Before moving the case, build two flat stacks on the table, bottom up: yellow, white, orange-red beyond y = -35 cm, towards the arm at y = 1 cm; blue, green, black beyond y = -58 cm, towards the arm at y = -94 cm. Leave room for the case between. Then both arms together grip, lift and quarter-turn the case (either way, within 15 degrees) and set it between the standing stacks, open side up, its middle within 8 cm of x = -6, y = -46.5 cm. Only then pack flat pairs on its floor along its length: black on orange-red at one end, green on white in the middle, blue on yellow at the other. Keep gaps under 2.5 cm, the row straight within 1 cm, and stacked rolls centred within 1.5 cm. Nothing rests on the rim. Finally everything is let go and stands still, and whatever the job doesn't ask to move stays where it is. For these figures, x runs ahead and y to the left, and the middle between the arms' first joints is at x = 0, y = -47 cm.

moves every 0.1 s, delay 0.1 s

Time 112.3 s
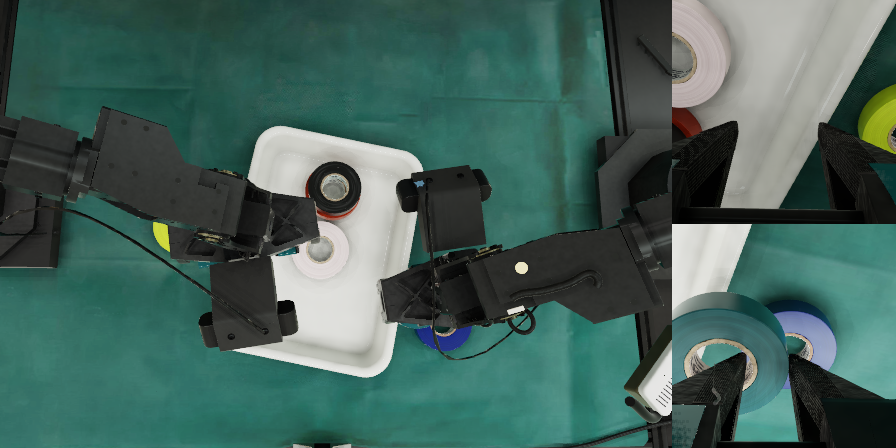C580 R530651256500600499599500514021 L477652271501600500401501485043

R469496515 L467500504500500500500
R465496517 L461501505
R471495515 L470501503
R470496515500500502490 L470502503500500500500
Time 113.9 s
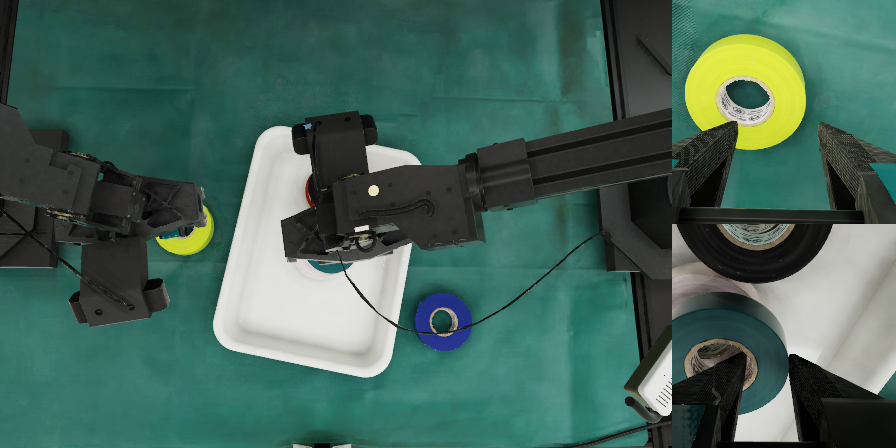C580 R507658271503600499599497514021 L447659276502600500401502485043

R492498500500500503490 L497511499
R492497500500500503490 L498510499
R492495500500500504490 L498507498
R493494500500500503490 L498505498
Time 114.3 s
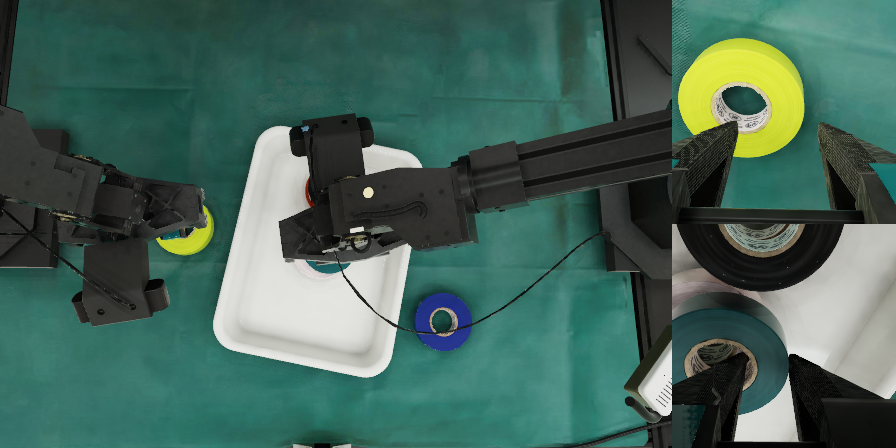C580 R507660271503600499599497514021 L447661276502600500401502485043

R494492500 L498504498
R494492500 L498504499
R494492499 L497504499
R494492500 L498503499
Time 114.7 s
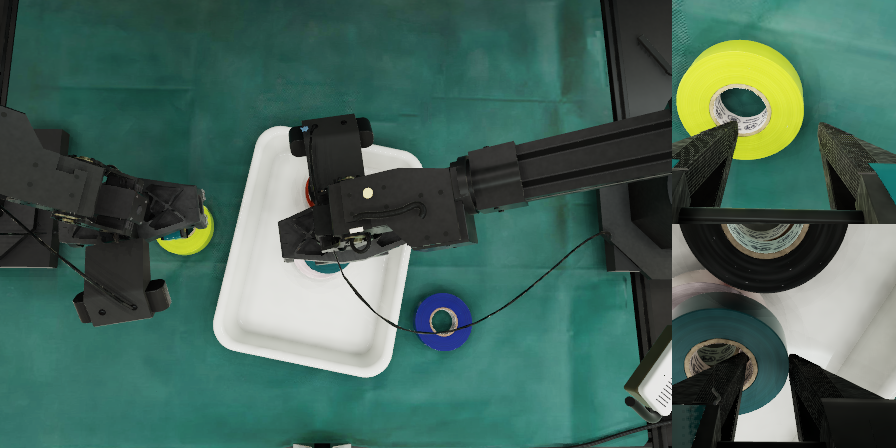C580 R506660271503600500599498514021 L447661275501600500401501485043

R495493500 L499502499
R496494500
R497495500
R498496500
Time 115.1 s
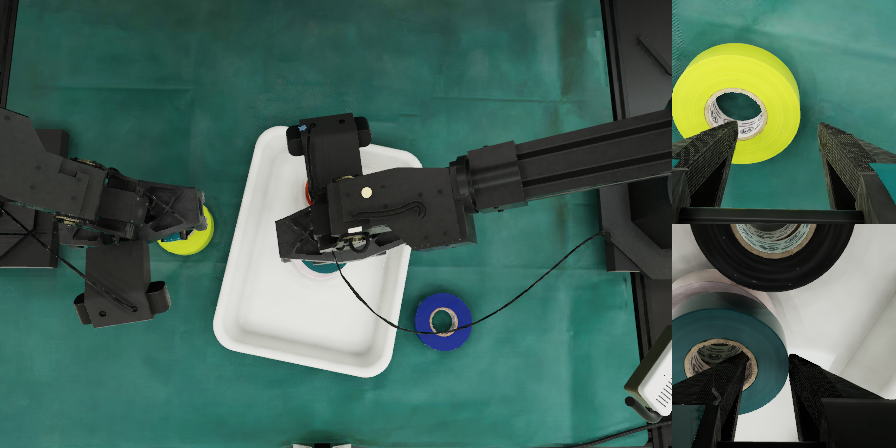C580 R505659271501600500599499514021 L446662275501600500401501485043

R499496500
R500497500
R500497500
R500497500
R499497500
hold
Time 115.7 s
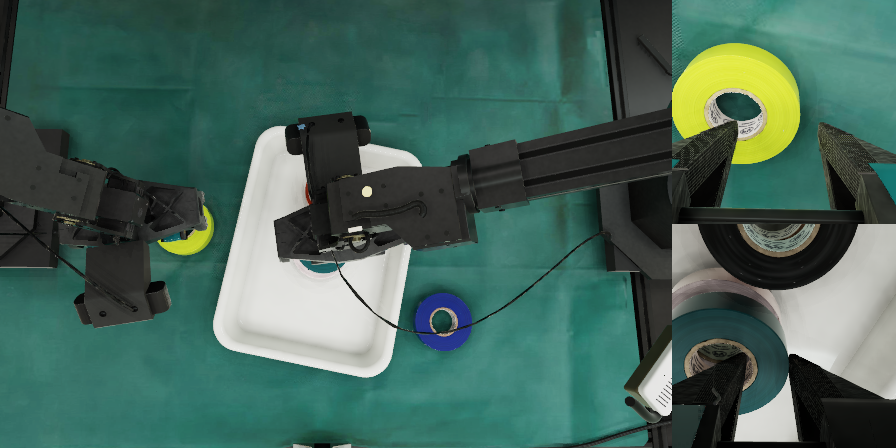C580 R505658271501600500599499514021 L446662275500600500401501485043

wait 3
R500508499 L500506501
R499516499501500501490 L499513503500499501500
R500516499 L498517503
R504515499 L498517503
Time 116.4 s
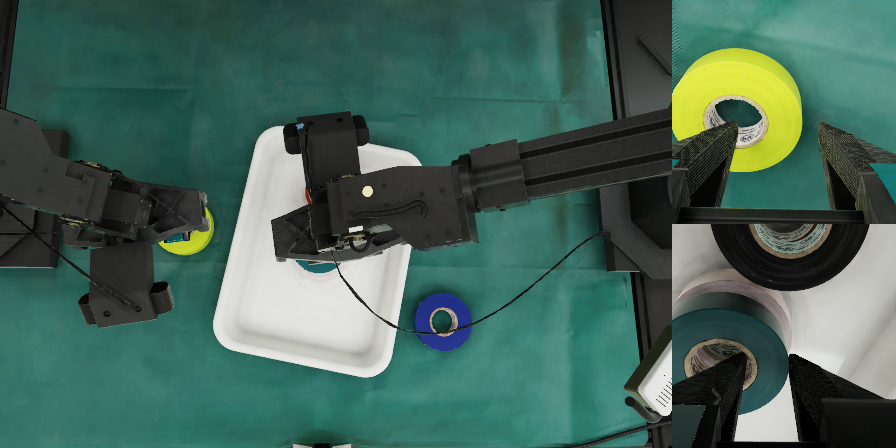C580 R503659271497600500599503514021 L446665275500600500401500485043

R506514499500500497490 L499510502
R507513499500500496490 L499505502
R507513499500500496490 L499501502500500500467
R506511499500500497490 L498501502500500500467
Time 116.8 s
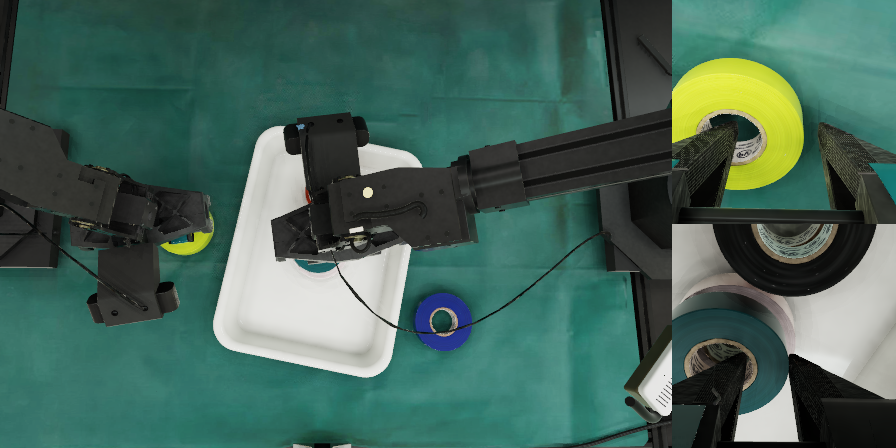C580 R504660271498600500599502514021 L447668275500600500401500485030

R504507499 L498500502500500500480
R502504499 L498501502500500500486
R502503499 L498501502500500500486
R501503499 L498501502500500501486
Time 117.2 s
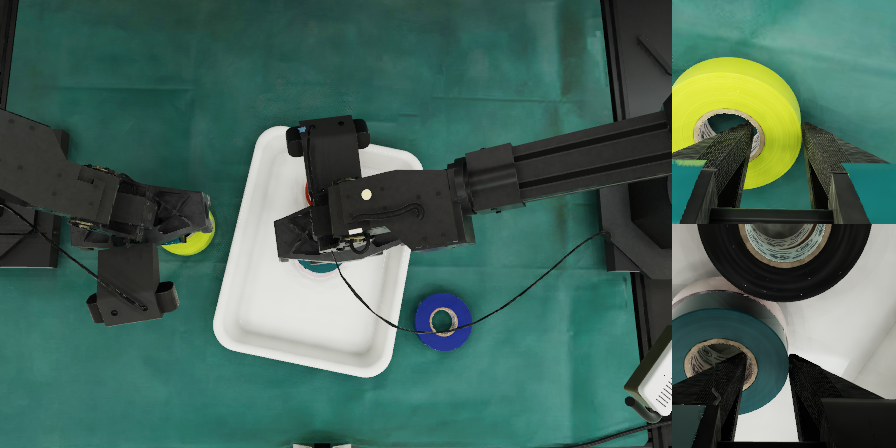C580 R504661271499600500599501514021 L447668275501600500401501484025

R501502498500500499515
R501502498500500499515
R501501499500500500510
R499497500
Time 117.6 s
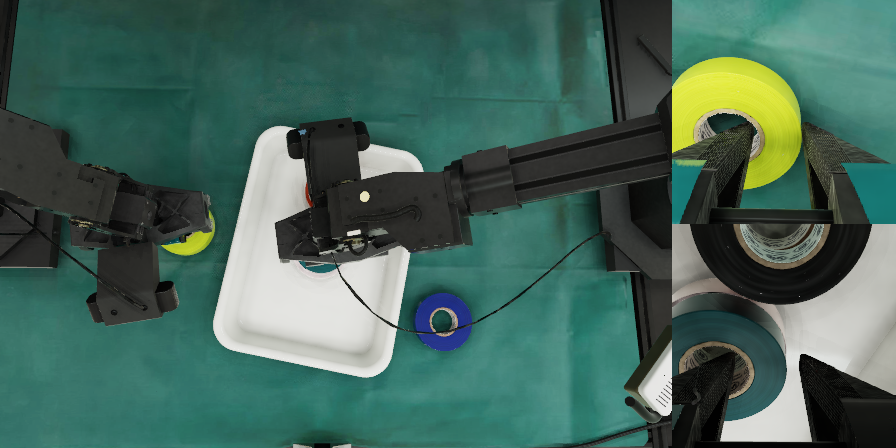C580 R505663270500600500599500514034 L447668275501600500401501484025

R499496500
R498497500
R499497501 L502488501500500499490
R499497500 L503476501
R494478499500499503500 L506456499
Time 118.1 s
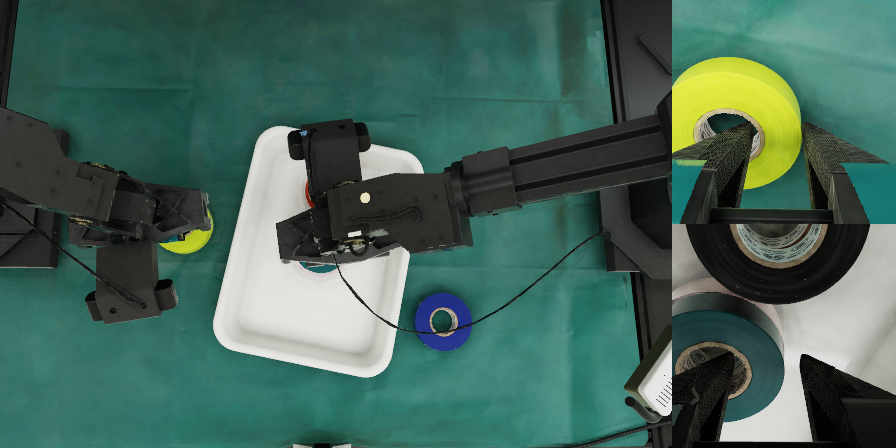C580 R505663270500600500599500514034 L445666276499600500401499484025

R490460499500499505500 L509440496
R499456493499500506508 L521445489499500496490
R512464488499500504508 L528458482499500497490
R521474483 L533467477
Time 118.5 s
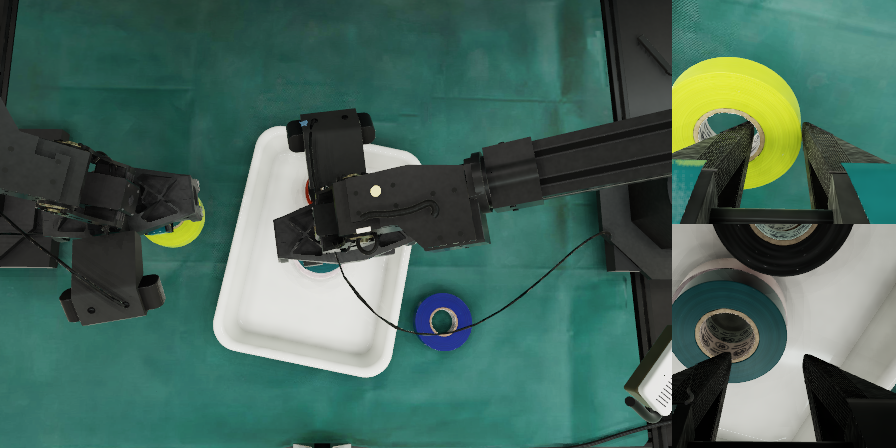C580 R506652269496600500599504514042 L449650275499600501401499483025

R529487481 L535476473
R533495481 L538484471
R534500481500500499500 L539488470
R533503483 L540491469
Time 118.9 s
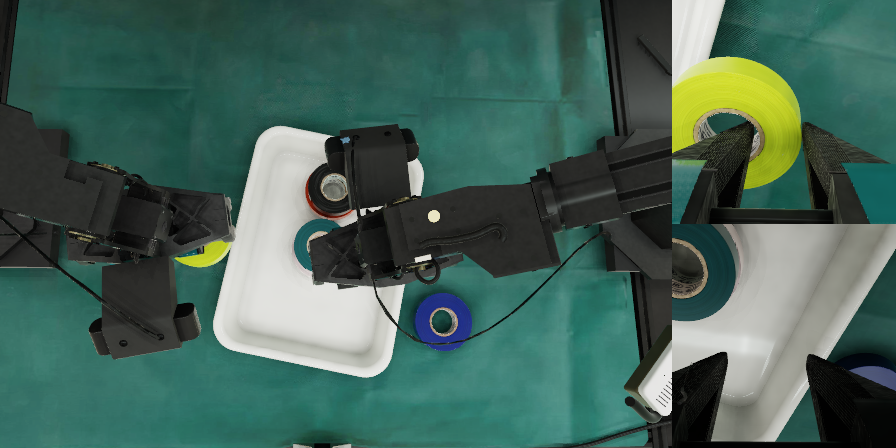C580 R517649262497600500599503514042 L460645268499600501401499483025

R531503484500499499500 L541493469
R530505485 L541494468499501498490
R519503491 L528493476
R519504490500500499500 L528494476
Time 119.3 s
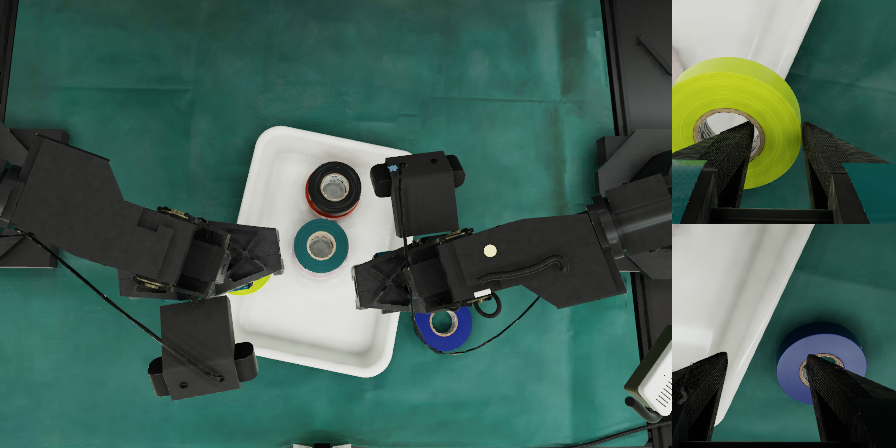C580 R527650256498600500599502515042 L471645260498600501401498484025

R522506490 L533495474
R524507488500500498500 L535495472
R525506485 L534501471
R526507485 L534507471
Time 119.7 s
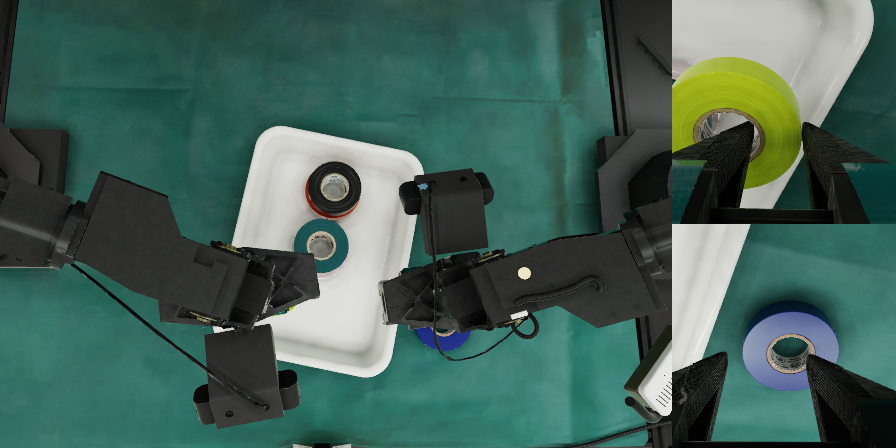C580 R535652252499600500599501514042 L481647254498600501401498483025

R519506489 L525503477
R516508491 L515508484498501497490
R515510493 L508513489498501497490
R514510493 L507511491498501497490
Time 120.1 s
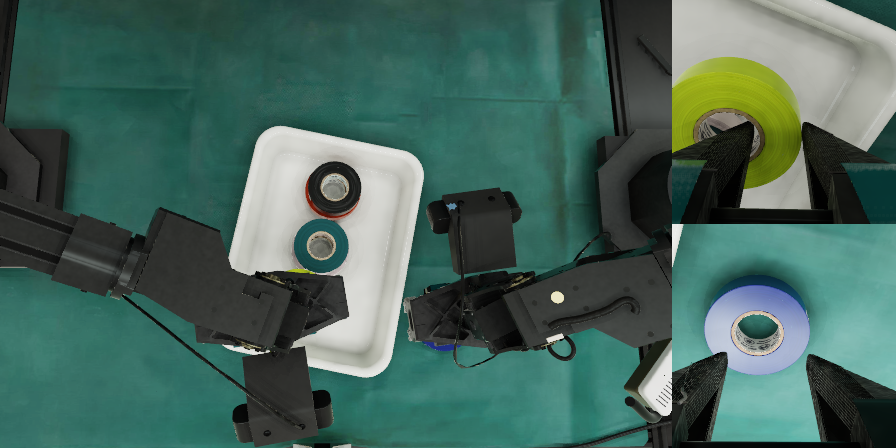C580 R541654249499600500599501514042 L486654250498600501401498484025

R510511494 L503511492
R507512497 L503510492
R506512498 L503509493
R505510499 L502504493
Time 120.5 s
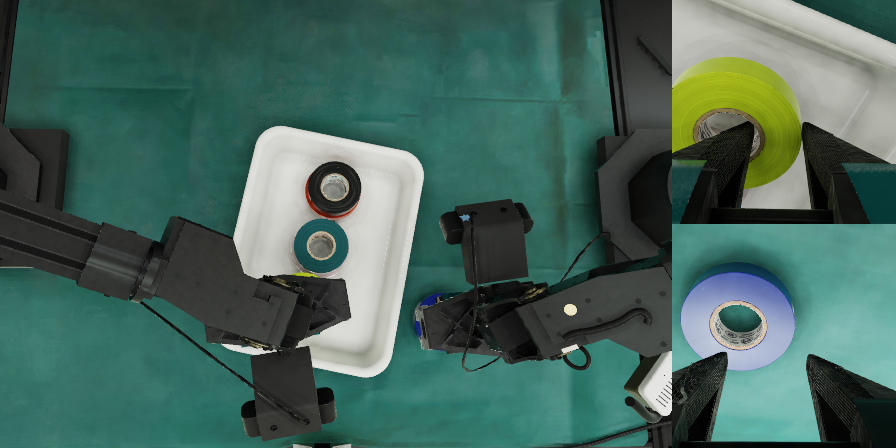C580 R543656247498600499599502514042 L486660250498600501401498484025

R504510500 L502502493
R503511501 L503501494
R503513501 L502502493
R503514501 L502502493
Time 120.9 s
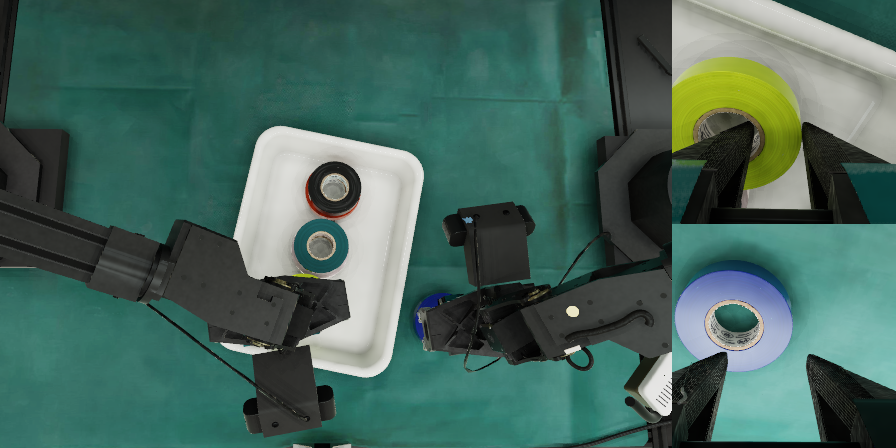C580 R544657246497600499599503514042 L486663250498600500401498484024

R503514501 L502502493
R502513502 L502503494
R503511502 L502502494
R503509502 L501501495
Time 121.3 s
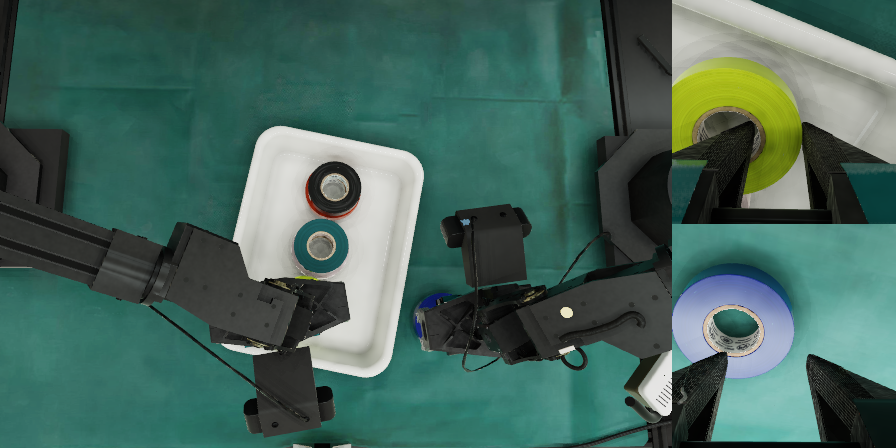C580 R544659246497600499599503514042 L487664249499600500401499484024

R502508502 L501500494
R503508502 L501499495
R503508502 L501498495
R502506502 L501498496
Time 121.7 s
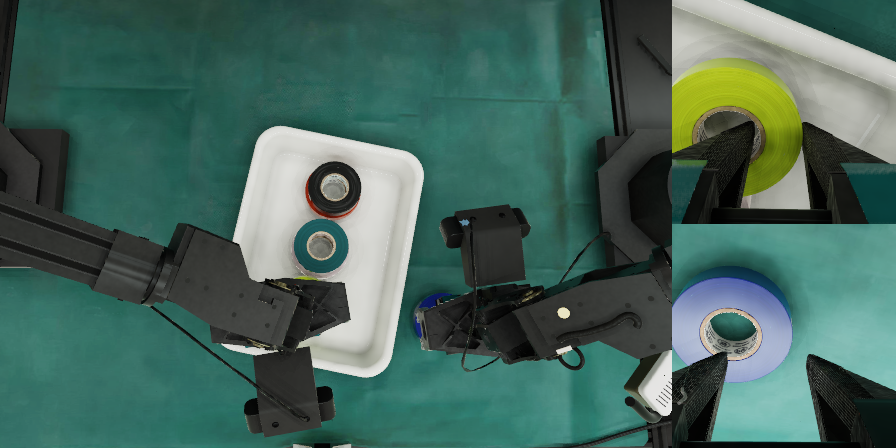C580 R544660246499600500599501514042 L487664249499600500401499484024

R501503501 L501498496
R501502501 L501498496
L501498496
L501496497
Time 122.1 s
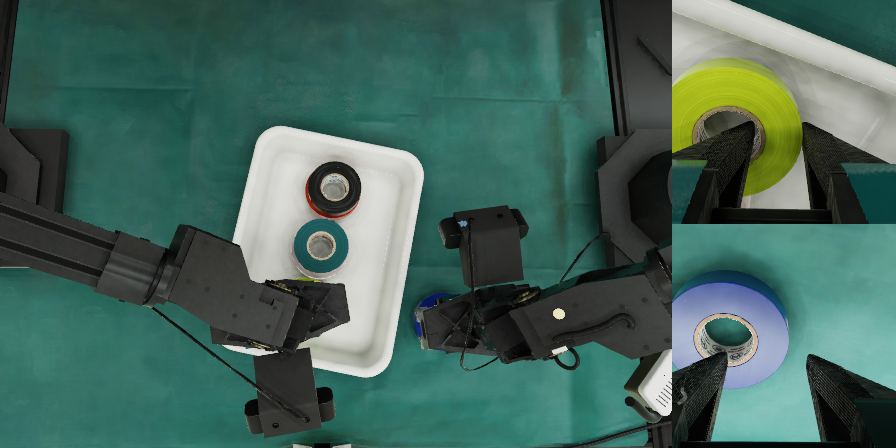C580 R545661247500600500599500514042 L487665249499600500401499484024

L501496497
L502496499
L502497500
L502496500
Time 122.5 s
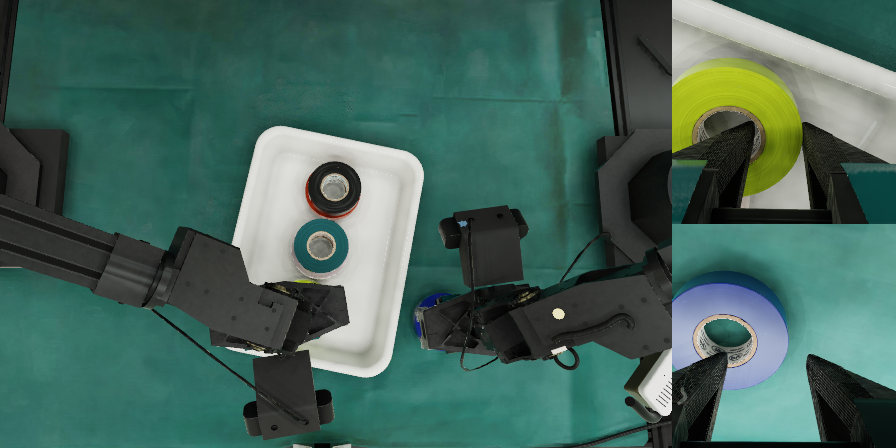C580 R544661247500600500599500514042 L487665248499600500401499484024

L502496500
R499512500 L503502500501500499490
R499524501 L504506501501500498490
R500520502 L504506500
R500509500 L502505500
R500502500 L500505501
